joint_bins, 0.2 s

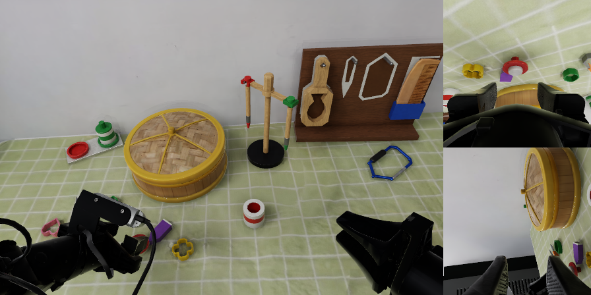R joints 52 57 -6 28 -36 75, 223 -115 187, 79 57 -20, -16 -12 -98, 25. L joints -5 85 -21 47 -19 -32, 301 212 62, 63 -29 -72, 44 90 2, 56. Camera 18 20 539, 71 4 -70, -1 -100 -7

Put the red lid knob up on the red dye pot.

128 128 128 128 128 128 61 130 128 131 127 124 130 144
